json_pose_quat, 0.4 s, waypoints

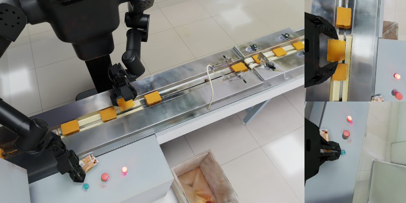R 436 -274 49, 52 10 -85, 18 -98 -1, 0. L 125 63 64, 13 1 -99, 5 -100 -1, 87. Camera 748 -39 1087, -48 21 -85, 40 92 0
{"right": {"position": [0.436, -0.274, 0.049], "rotation": [0.027, -0.957, -0.084, -0.275], "gripper": 0.000}, "left": {"position": [0.125, 0.063, 0.064], "rotation": [0.006, -0.998, -0.027, -0.063], "gripper": 0.087}}

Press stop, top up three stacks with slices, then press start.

{"right": {"rotation": [0.027, -0.957, -0.084, -0.276]}, "left": {"position": [0.127, 0.051, 0.061], "rotation": [0.005, -0.998, -0.025, -0.062], "gripper": 0.084}}
